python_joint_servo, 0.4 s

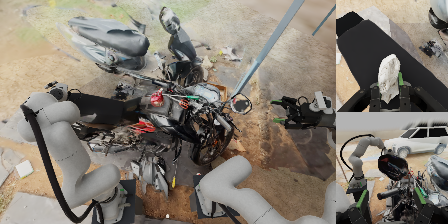R joints 28 -72 -73 -121 22 77 -84, 233 -509 1319, 25 97 -5, 97 -25 0, 90. L joints 27 38 11 -106 45 183 -53, 655 700 908, 48 40 -78, 66 -75 2, 32. Camera -142 -29 1981, 51 -3 -86, -6 -100 0
right.servo_j([0.484, -1.256, -1.273, -2.120, 0.388, 1.341, -1.468])
right.gripper.move(0.090)
left.servo_j([0.465, 0.666, 0.185, -1.847, 0.787, 3.192, -0.924])
left.gripper.move(0.032)

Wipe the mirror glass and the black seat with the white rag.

right.gripper.move(0.091)
left.servo_j([0.715, 0.785, -0.052, -1.623, 0.700, 3.048, -0.686])
left.gripper.move(0.000)
